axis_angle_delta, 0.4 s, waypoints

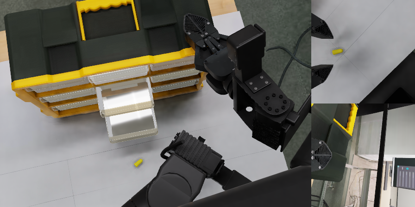R 427 -100 330, 88 26 -39, 28 -96 0, 0. L 192 -52 47, 0 0 -100, -69 72 0, 53. Camera 153 32 960, 21 -5 -98, -22 -98 0

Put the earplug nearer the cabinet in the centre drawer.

right position: -0.2 0.0 -0.7; rotation: -0.31 0.95 0.04 1.1
left position: -0.4 -0.6 -3.1; rotation: -0.75 -0.66 -0.09 0.2; gripper: 3.3
